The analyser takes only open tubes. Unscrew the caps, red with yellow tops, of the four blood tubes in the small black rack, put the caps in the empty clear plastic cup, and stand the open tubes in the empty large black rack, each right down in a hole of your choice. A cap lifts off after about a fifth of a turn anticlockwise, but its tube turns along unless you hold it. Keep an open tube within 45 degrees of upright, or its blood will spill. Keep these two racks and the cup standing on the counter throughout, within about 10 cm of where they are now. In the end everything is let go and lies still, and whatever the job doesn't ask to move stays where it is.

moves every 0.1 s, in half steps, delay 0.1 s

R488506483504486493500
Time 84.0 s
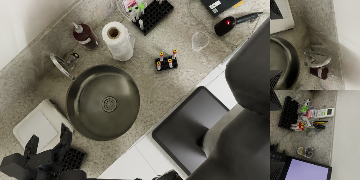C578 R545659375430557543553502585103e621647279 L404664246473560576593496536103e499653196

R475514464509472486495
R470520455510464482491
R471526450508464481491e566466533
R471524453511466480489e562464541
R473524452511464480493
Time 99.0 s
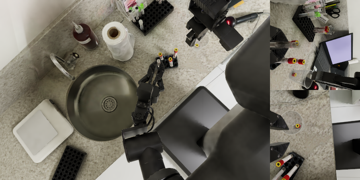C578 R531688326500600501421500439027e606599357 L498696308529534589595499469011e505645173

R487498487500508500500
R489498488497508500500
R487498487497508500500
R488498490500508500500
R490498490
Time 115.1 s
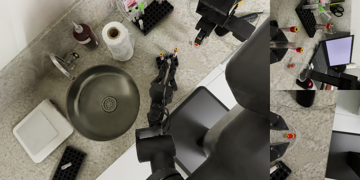C578 R540693331500600500437500422027e607596358 L508697308524534591597490478012e508643170

R457470483499524502500
R448484478500528503500
R452492476500526500500
R462496477497520500500
R468498482499516502500e480524496
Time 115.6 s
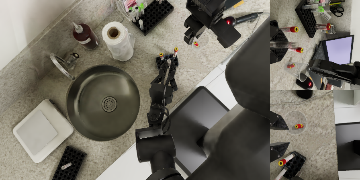C578 R528688327499600501422500438027e603597358 L508697308524534591597490478012e508643170

R485500487498510499500e490520497
R487502484498508499500
R485500490498510499500
R483500489497508500500
R486500491500508500500
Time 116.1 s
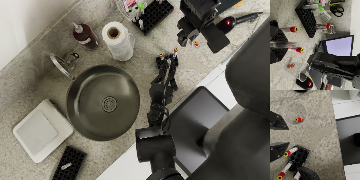C578 R524688325499600500416500445027e600600358 L508697308524534591597490478012e508643170

R488502493500508500500
R489500488499506502500
R488500490498506499500
R492500491
R494502495
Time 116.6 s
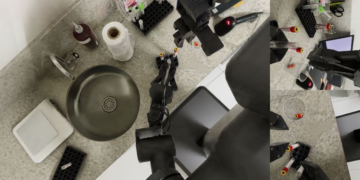C578 R521687324500600501414500450027e597601358 L508697308524534591597490478012e508643170

hold
hold
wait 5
L482498500500494500490e504498498
L432496498501476498490e512496495
L361496489503450500490e525494492
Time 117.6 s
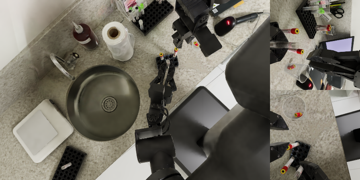C578 R521688324500600500413500450027e597602358 L503696308518534592598489484012e509643169

L300498463501428498490e537490489
L254508414500412497490e548486485
L228512352498400499490e555482483
L232518284493392499490e558476480
L352516352493436499490e536484488
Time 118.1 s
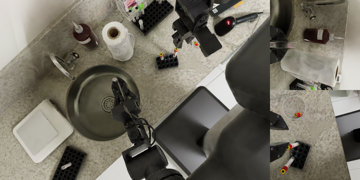C578 R521688324500600500413500450027e597602358 L439697279445534577579489561012e518639166

L375512322492438501490e537482489
L348504240492412501490e547476487
L399504305492440501490e533480488
L438502311490446502490e530482491
L438492270490434502490e535480492
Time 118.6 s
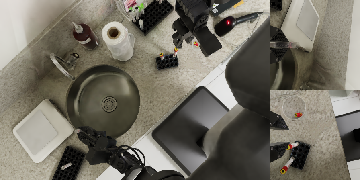C578 R521688324500600500413500450027e597602358 L412698232413536535535494594012e527634163

L455490266489438501490e535476490
L485490355493462502490e522484495
L497496443496484502490e510494498
L502502488
hold
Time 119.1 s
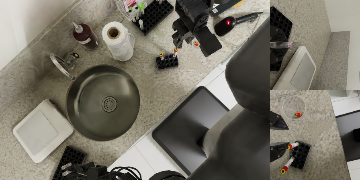C578 R521688324500600500413500450027e596602358 L405696200407536505505500600012e531632162

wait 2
R489500494502506501500 L504512498
R479500491503510500500 L505524497
R474498484504508498500 L503528500e472500487
R473498486506508499500 L500528503e460498480
R472500487504510501500 L498528506
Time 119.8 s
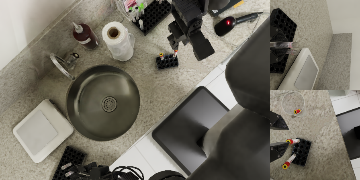C578 R517687322501600503410502457027e591604357 L406701199407536504504500600012e529632161

R473500486503510500500 L499530504
R472500487504508498500 L496518505e472502493
R472500487504508498500 L496508505e469496485
R473500488504510498500 L498502506499504502519
R473500488506510499500 L500502503500502500519
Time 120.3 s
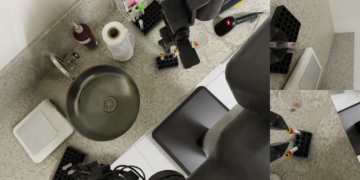C578 R510688319503600507406505466027e582607356 L406705199407536504505500600013e523632159

R472500487504510501500e457496496 L510496500500500500516
R473500486503508500500e457490496 L520492501500500500507e492482481
R477498494506508499500 L526490500e492478478
R479500493504506498500 L523494503
R485502493504504498500 L517494501
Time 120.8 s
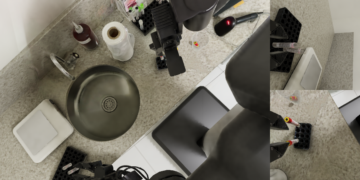C578 R504687316504599509404506474027e573607354 L410704199407536504504500600029e522630156

R493500496e479484501 L510496500
R494500498501502498500e479480503 L508496499
R490498502503502500500 L510496500e492490488
R488498498503504500500 L512496502e490488487
R491500498 L510496503
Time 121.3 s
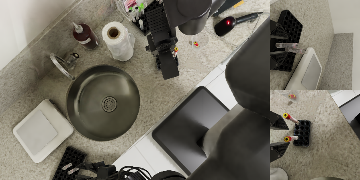C578 R502687315505599511403508477027e568606353 L413703199407536504504500600029e523628155

R490500497503502500500e480484499 L509496502
R493500499e479480501 L507496501
R495498503 L504496501
R499500504
hold
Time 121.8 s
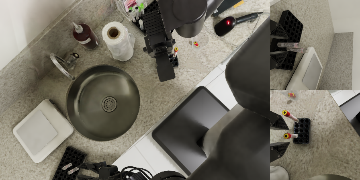C578 R500688314506599511403508478027e565604353 L414702198407536504505500600029e523627154

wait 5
L501500514500504500500e499502502
L506504549503514500500e496506505
L512508598506530499500e494514511
L524510644506542499500e492522516
L540508678507552501500e489528522
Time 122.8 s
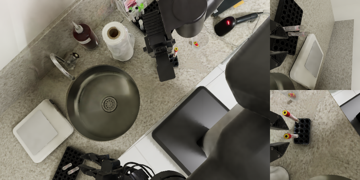C578 R500688314506599512403508478027e565604353 L417704216409536523524499597029e522629155

L561504709510562500500e487532528
L584500719508568499500e485536531
L607496720508572499500e484536536
L627488714510576500500e481538539
L644488696507576501500e480536540
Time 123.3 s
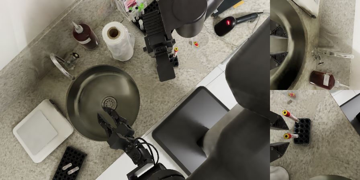C578 R500688314506599512403508478027e565604353 L443704271443533575578493563029e518636162

L653486673503574503500e480534540
L658484645503570503500e480532540
L649486615502566504500e478528539
L638492588499560504500e479526538
L616494564499552504500e482522532
